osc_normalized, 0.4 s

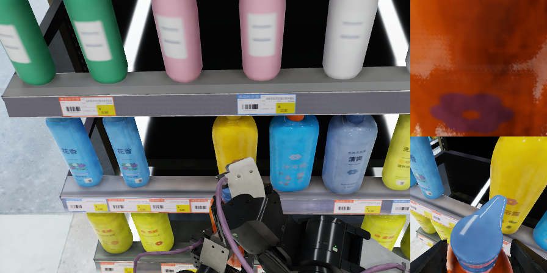R 191 44 428, 82 40 -40, 44 -90 1, 53. L 203 43 269, 88 -47 0, -47 -88 0, 79. Camera -246 5 1077, 66 11 -74, 7 -99 -8

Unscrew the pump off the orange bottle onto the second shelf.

[0.001, 0.004, -0.006, 0.000, 0.000, 0.000, -0.06, -0.001, 0.000, -0.002, -0.003, -0.007, 0.000, 0.12]
